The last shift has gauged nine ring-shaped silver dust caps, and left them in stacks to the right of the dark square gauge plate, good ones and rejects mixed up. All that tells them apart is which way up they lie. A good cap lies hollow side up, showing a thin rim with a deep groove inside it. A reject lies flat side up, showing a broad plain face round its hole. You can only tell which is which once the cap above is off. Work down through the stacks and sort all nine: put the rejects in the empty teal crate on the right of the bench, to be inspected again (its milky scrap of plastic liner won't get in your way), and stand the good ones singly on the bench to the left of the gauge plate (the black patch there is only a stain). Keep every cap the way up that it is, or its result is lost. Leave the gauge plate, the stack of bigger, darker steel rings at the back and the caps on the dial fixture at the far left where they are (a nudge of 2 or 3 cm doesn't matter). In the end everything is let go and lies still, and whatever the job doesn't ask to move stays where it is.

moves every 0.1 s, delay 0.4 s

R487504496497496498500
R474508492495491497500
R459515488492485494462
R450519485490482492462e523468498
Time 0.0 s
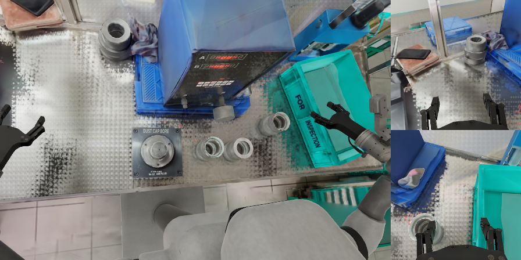C570 R651666315460558571588502548073e664668201 L439667295526527593596501472072e467680176

R448524484489481491473e527462503
R451530483489480490492
R453522478493476492500
R455512474497473495500
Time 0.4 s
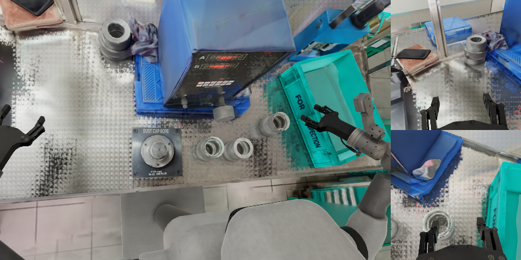C570 R640669311454565560580501560052e668663202 L439667295526527593596501472072e467680176

R458505470498472498500e516466510
R460500468499471499500e516463511
R469500471499475498500
R472499474499478500500
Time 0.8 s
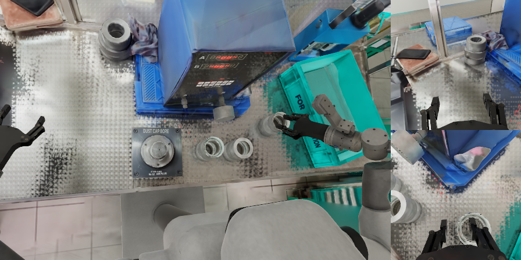C570 R620678303447576537557500582035e676651206 L439667295526527593596501472072e467680176

R484499486500488500500
R495500496500497500500e502492503
Re501494501
hold
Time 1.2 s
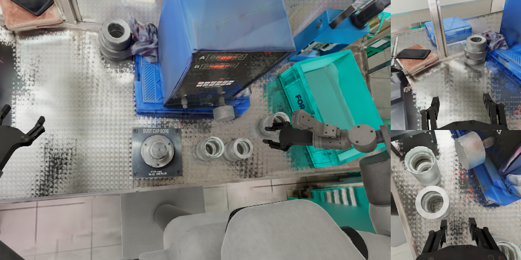C570 R605678291438577514522500598035e681640210 L439667295526527593596501472072e467680176

hold
hold
hold
R488505502
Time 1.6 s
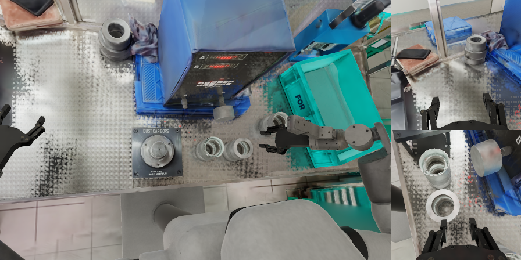C570 R603678288437577510516500599035e682637212 L439667295526527593596501472072e467680176

R476511504
R475522501
R480529501
R489527499e503483515
R497523498
R500517497
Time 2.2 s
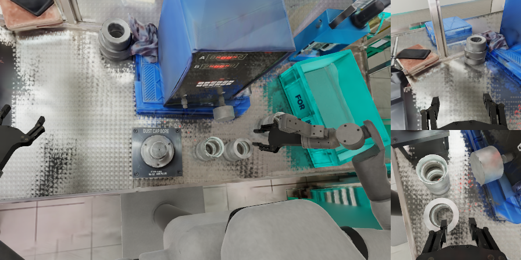C570 R597681290437577511516499599035e683634216 L439667295526527593596501472072e467680176

R500512497
R501507499499500500465
R501505499499500499465
R500502499499500500478
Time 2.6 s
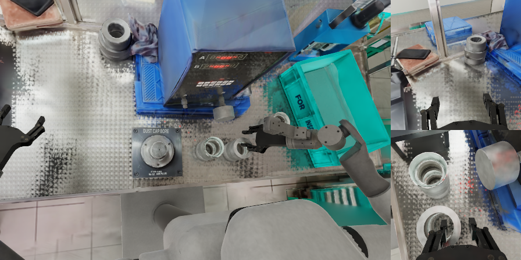C570 R592690290437577511516499599035e684628221 L439667295526527593596501472072e467680176

R500502499500500500488
R500502499500500500488
R500502499499500500488
R500502499
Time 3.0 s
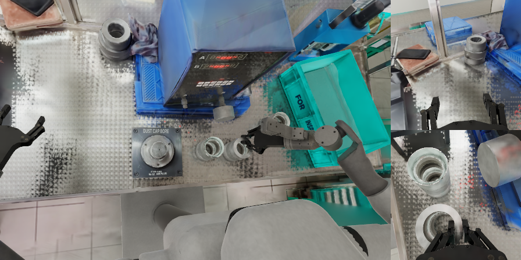C570 R593692290437577510515500599013e684627222 L439667295526527593596501472072e467680176

R501501499
hold
hold
hold
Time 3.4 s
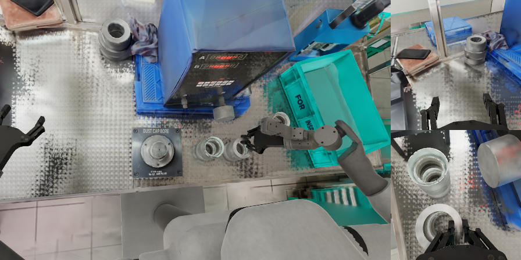C570 R592692290437577510515500599013e684627222 L439667295526527593596501472072e467680176

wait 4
R503489501500501500490
R506478502500502500490
R521470516502509501490
R538470526503515501490
R549474532503519502490 Le496494493
R552478533502520502490 Le495493492
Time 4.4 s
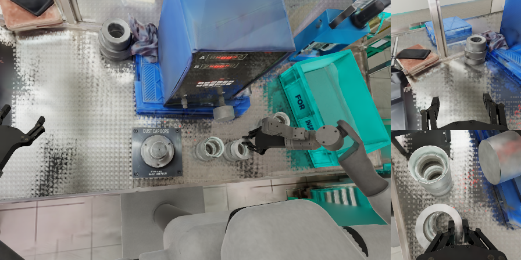C570 R594691289438578509516502599013e684629220 L439667295526527593596501472072e467680176

R554482533502521502490 L500502499
R554483533502521502490
R554482532502520502490 L513496503499506500500
R554481533503520501490 L526493505498511500500
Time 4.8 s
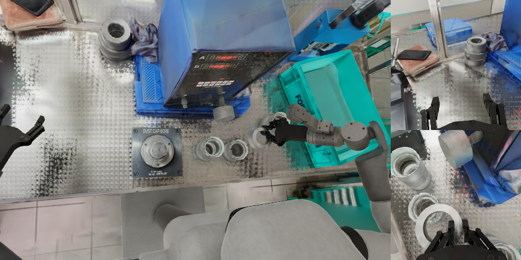C570 R609682299441577523537501593013e682637212 L439667295526527593596501472072e466679175

R553480533504521501490 L541494508497518501500
R552480533504521502490 L552496510497523501500e466476508
R552479533504521503490 L556498510497524502500e463472511
R551478534504521502490 L556503508496524503500
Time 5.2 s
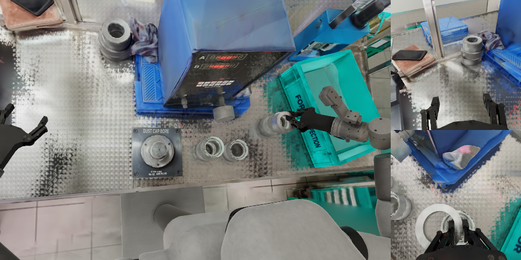C570 R634676313451576542565501576013e681640209 L444666296533529590594501465072e462676175

R550483534504521501490 L558502504495523503500
R550487535504521501490 L559501501496522504500
R549499534503521501490e504490516 L561503496496521505500e471467522
R548507535502520500490e505485518 L561504492495520506500e471462523
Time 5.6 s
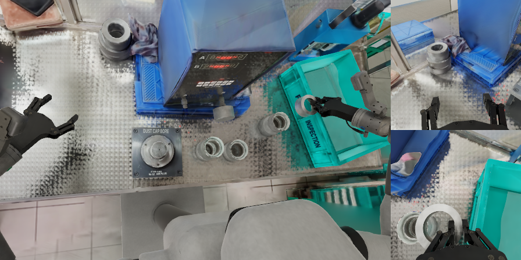C570 R653671325463574556583500555013e681641211 L463665300557532575579501439072e451669179

R547522532498518499490 L561507486495518508500
R544528532498517500490 L561507483495517509500
R528529530498512500490 L562507479496516510462
R526519517498509499490 L535504487498509506462
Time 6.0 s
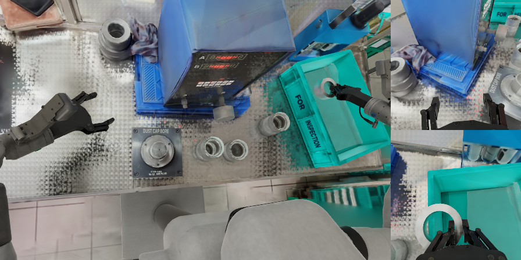C570 R675672341484572567597500523013e682637219 L490666300576542549554500416072e439657190

R535519511497510497490e493423537 L536504485497509506474
R530517512498509496490e489447538 L525504491498506504492
R522535515496507497490e485474548 L536504484499511507500
R523545517496509499490 L548506481498514509500
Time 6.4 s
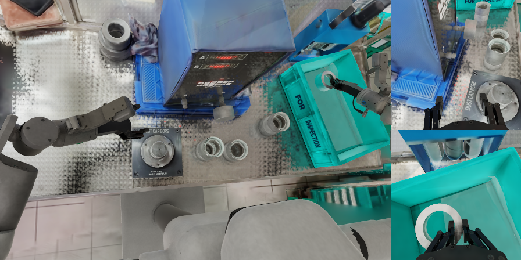C570 R685684351493574567600503507013e683626228 L510668295579552533538501407051e432646199

R517542512497506499490 L561503476498519509500
R506535506 L560501476499521509500
R501521504 L556503476500522510500
R499511504e500511504 L553507477501523510500
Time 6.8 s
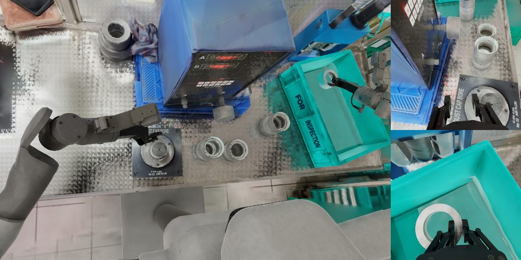C570 R697693357504576565600501493013e679608242 L523671290576561521527500404035e432645210

R498502506501501500523e502508499 L542513481501519508500e525484551
R499498505502501500523 L531518485500514507500e518482535
R499496505502500500518 L514513494500507504500
R499497503 L505504497
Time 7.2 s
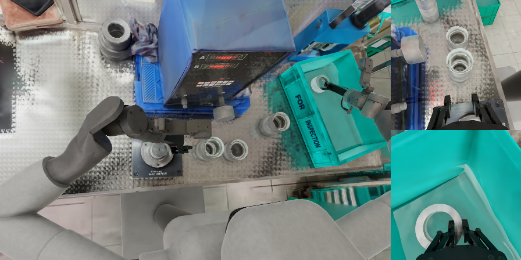C570 R700707358507578562599500490013e675610253 L546673282569573498497500400035e441653237

R499497504
R499496504
R499497503
R498498502
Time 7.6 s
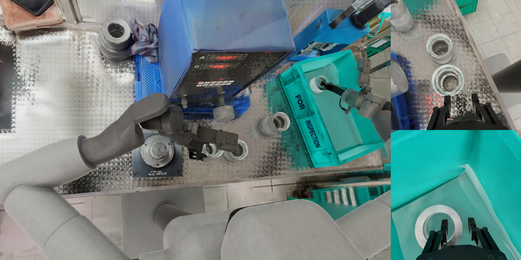C570 R700708359507578563599499489033e675612252 L556678277561578488480500402035e448649251

R499498502
R499499501
hold
hold
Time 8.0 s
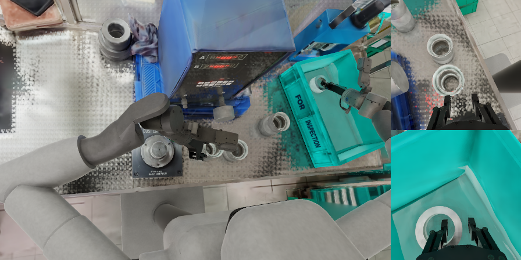C570 R700707359507577563599499489034e675612252 L556678277562578488481500402035e448649251

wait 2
R500484500 L511507496
R500467500 L523514493
R499447494502500500500 L525524490
R495437487504500500500 L521531491e511512503
R488435479508501501500e520550430 L511528494e504507499
R481437473510500502500 L503523497
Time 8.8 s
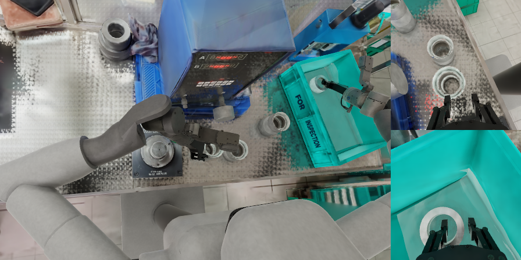C570 R699703359507577563599499490034e676612249 L559680277562578488481500402035e450650252

R484452479512503503500 L500516500
R491466488512507501500e492550475 L500511500
R502490496504511501500 L500506501500499500465
R508503504499514502500 L500503501500499500465
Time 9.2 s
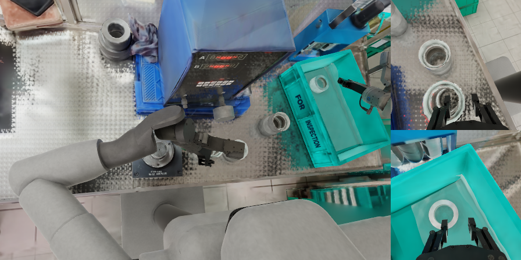C570 R698682350510576565599496490034e683619230 L566690274562577488480500402035e454655253

R508505505498509500500 L499501501500500500479
R502502501 L499500501500500500489e499495502
L500500501500500501489
L500501501501500501489
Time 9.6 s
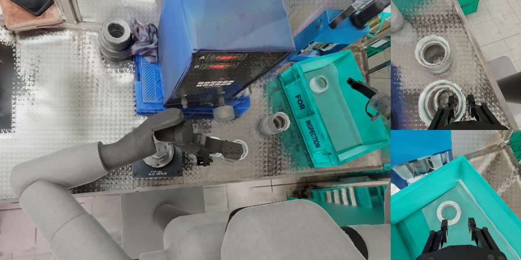C570 R697671346517569571597501476034e682638220 L566694274562577488481500402017e454656252

hold
hold
hold
hold
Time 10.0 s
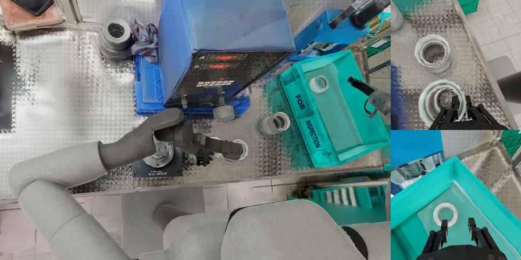C570 R698672347520570569596500472034e683636222 L566694274562578488481500402012e453655252

hold
L498484500
L496468501
R492503510504495499500 L480454507501498499490
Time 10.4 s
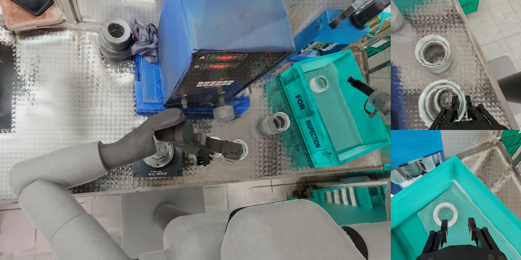C570 R698672347520570569596500472034e682636222 L566694274562578488481500402012e453655253

R483506520509491497500 L464452512501496500490
R472513528513486497500 L448462517502494501490
R465516533516483497500 L441472518503493501490
R459513530511480498500 L436481516502491501490e459468450
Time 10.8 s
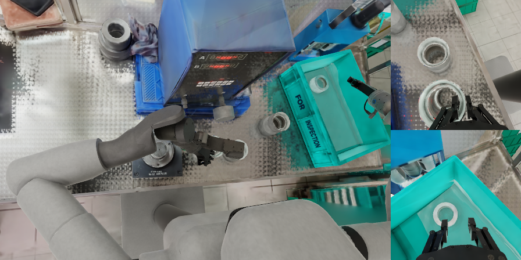C570 R697672348520568570596500473034e682636222 L564687274561578487481499402012e452652253

R458508524505480499500e504465522 L436485514501490500490e465469445
R476499515503487498500 L461492509501494500490
R474491506496486497500 L461496507501492500490
R459483504490480498500 L448498505500489499490
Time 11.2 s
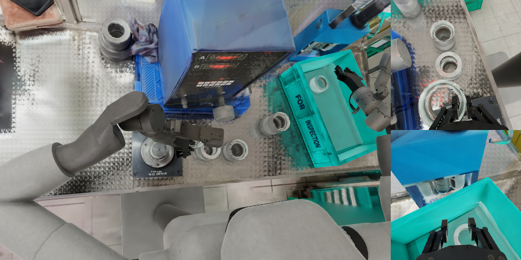C570 R684675360504552586600501494034e683635223 L542674279561579493490499401012e439641242

R453470502487479498500 L434502507500485500490
R455464499485481497500 L434505506500485500490
R458461490486482495500 L434508506500486500490
R459463482487481494500 L434509506500486499490
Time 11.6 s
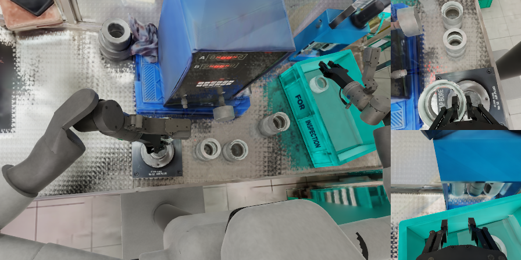C570 R670676363484555582598499520034e683629230 L522672282561579501502500400012e430632223

R465469469489482493500 L435514505500487499490
R468473460490483494500 L436519506500487499490
R477479449493484494500 L446535504499489499490
R481483444495485495500 L456548503499491500490e501489499
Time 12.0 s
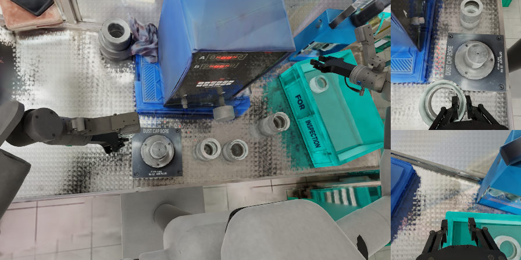C570 R650664356468576556586500550034e680632240 L492675284560578515524500403012e428621199

R487490438496487495500 L473556500499494499490e499496509
R489494436497488496500 L484557499499497499490
R491506435498488497500 L496546497
R492515436498489497500 L500533498
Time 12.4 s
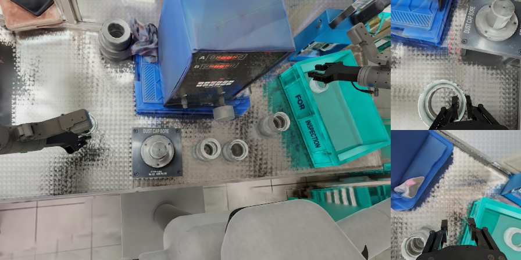C570 R640656339463584540574501568034e681625239 L472685285558578524537501407012e430616191

R496538445497492496500 L502521500
R496553456498493497500 L502514500
R497556471497496499500 L502506501500500500523
R500553484497499500500 L502502501500500500523
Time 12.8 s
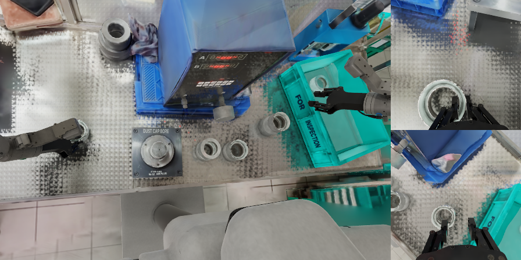C570 R634655314459586531559500580034e684614220 L465705285557578526541500409011e429617195

R500531492 L502500502500500499519
R500511494 L502499501
R501501498 L502499501
R501501499 L502499500
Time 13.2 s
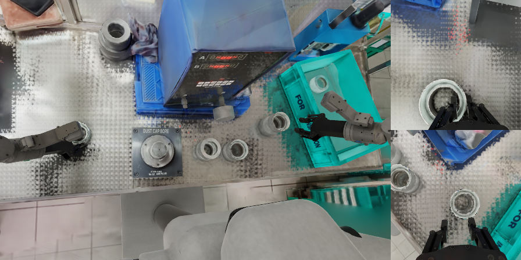C570 R633674300460588526552498585034e681606206 L465711285557578526541500409022e428619197

R501501499
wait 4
R491508505 L500487500
R482516510 L500474500
R479525509 L491457503501497501500
R484530506 L485448504501495502500
R491527502 L470451504501491502500
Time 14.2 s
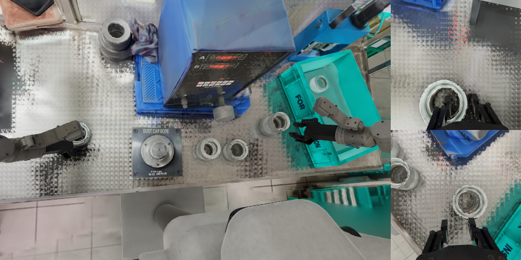C570 R633679299460588525553500585034e682606207 L466710285558577526541499409034e428619196

R496522500 L460457504501488501500
R499514500 L449466502501487500500
R499510500 L447470501502488499500
R499506501500500499467 L454476501502490499500e505486494
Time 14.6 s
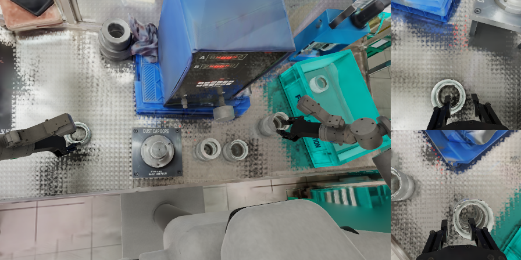C570 R627689302460588525553500585034e683609214 L462693285556578528546499411034e430613191

R499503500500500499467 L464480502502493499500e503488498
R499501500500499500479 L480492499500496500500
R499500500500499500490 L492498500
R499500500500500500490 L498500500
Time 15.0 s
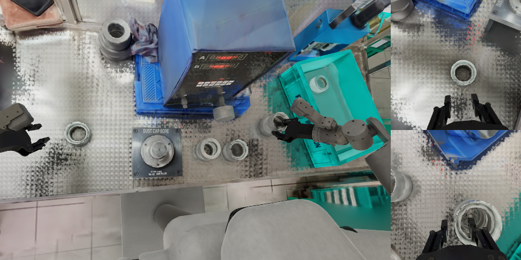C570 R627694302460588525553500585028e683610216 L444679285552576538559499419034e432609185

R498500500500500500490
R499500500
hold
hold
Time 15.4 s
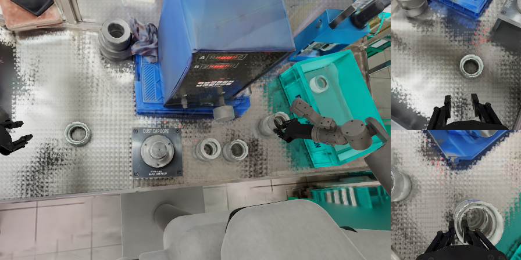C570 R627695302460588525553500585012e683610216 L437676285551576541563500422034e433606185

R496486501501499501490
R493472501
R475458504504497503490
R457453506506495506490
R445455505506494508490
R443458506506494508490
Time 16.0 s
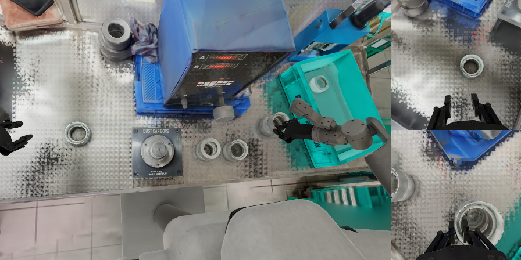C570 R625692301459588523552501585012e683610216 L437676285551576541563500422034e433606185

R439464504506492507490
R436468502506491507490
R433476497505490507490
R432482495505490507490
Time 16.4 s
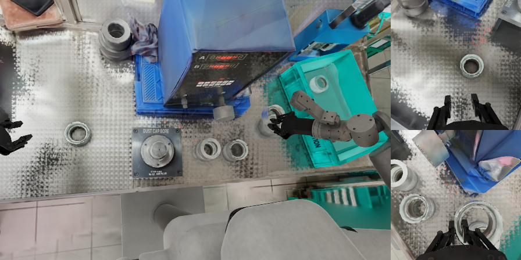C570 R608676302450583525547502588012e683613219 L437676285551576541563500422034e433606185

R430488491503489506490
R431492489502488505490
R430496486502488505490
R431500485502488505490
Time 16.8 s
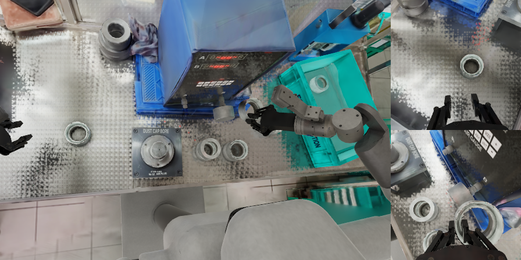C570 R582665301439576523536500593012e682623234 L437676285551576541563500422034e433606185

R431505482501487504490
R433508483500488502490e454514548
R433510483500488502490e451507544
R434511485501488501490
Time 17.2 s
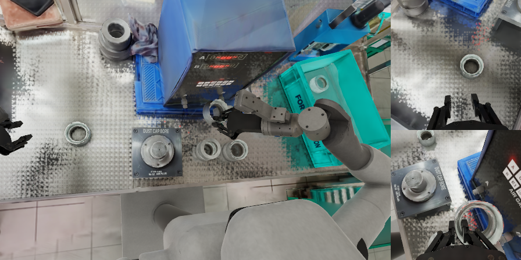C570 R554664295432571515521500598011e671637257 L437676285551576541563500422034e433606185

R435516486500489499490
R435518487500489498490
R436524491501491496490e438489528
R439529494501492493490e436483523
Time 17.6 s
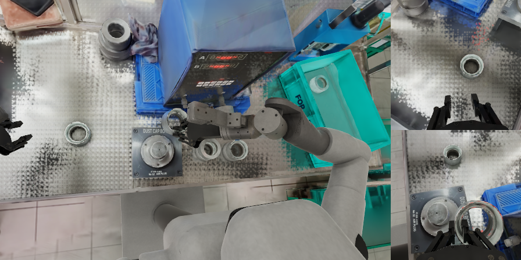C570 R527668287428569503504500600011e650644275 L437676285551576541563500422034e433606185

R451540504502496488490
R460547511502499484490
R472551514502501483490
R478550515502502485490e449485499
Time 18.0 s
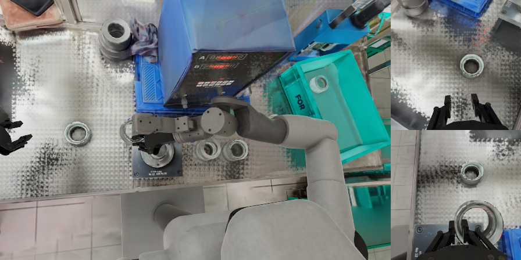C570 R501677281431572492489501599011e625644285 L437676285551576541563500422034e433606185

R488542511502502491490e469490498
R495532507502501496490
R500522504
R500515502
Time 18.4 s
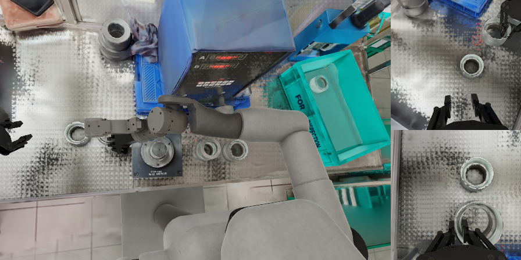C570 R486697283448585493488501599011e601640288 L437676285551576541563500422034e433606185

R500507501500500500524
R500503501500500500524e499492502
R500501502500500500519e499491502
R501501505502500500505
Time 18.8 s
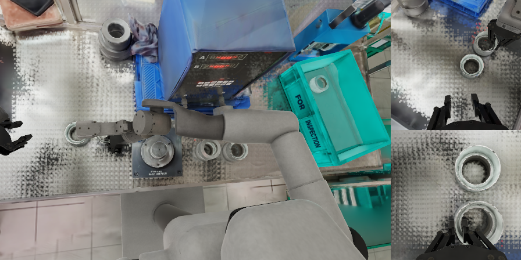C570 R484709285453588495489500599011e594638287 L437676285551576541563500422034e433606185

R500500503
hold
R501500502
R501500502
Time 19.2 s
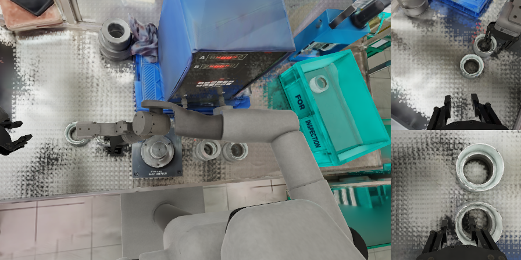C570 R484710285453588494488500599034e593637287 L437676285551576541563500422034e433606185

R501500502
R501501502
R501500501
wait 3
R500485500
R500471500
R506454496500499503500
R514446491499498506500
R526448485499496509500e545478508
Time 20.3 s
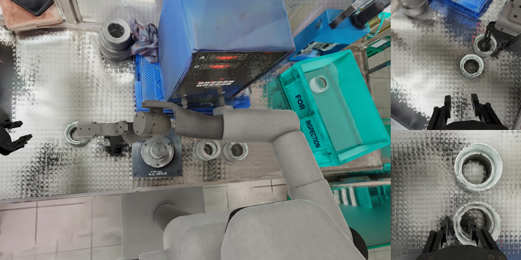C570 R484709285453588495488500599034e594637287 L437676285551576541563500422034e433606185

R534454480499494511500e556479505
R543462481500493511500
R546465479499494511500
R554474486499495508500
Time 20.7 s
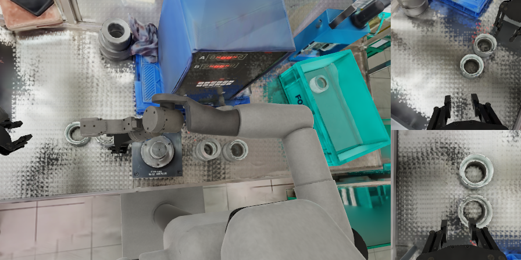C570 R490689281447584491486501599034e606631289 L437676285551576541563500422034e433606185

R559480491499495506500
R562492501500496502500
R564501506501497499500
R564507507501497497500
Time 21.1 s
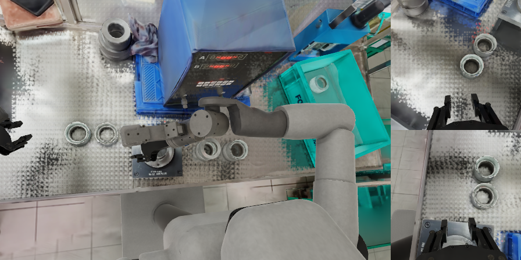C570 R509676274437576484476500597034e631625287 L437676285551576541563500422034e433606185

R564509505500497497500
R563512503500497497500e542504458
R563515502501497497500e538509455
R561517498500497498500
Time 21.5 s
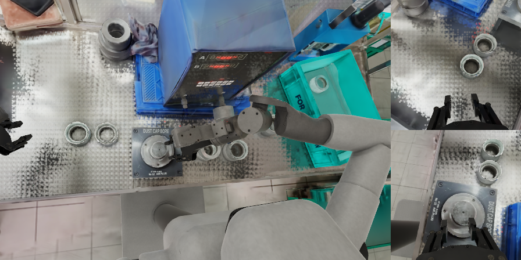C570 R532674276437575481471499596034e652621278 L437676285551576541563500422034e433606185

R561518497500497498500
R552518497499497498500
R543516498499498498500
R523510499
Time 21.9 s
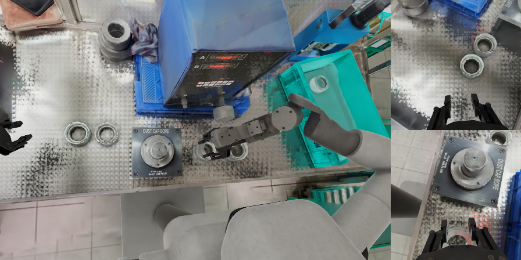C570 R558679278441578479465499594034e670621262 L437676285551576541563500422034e433606185

R507504499
hold
hold
R489507495
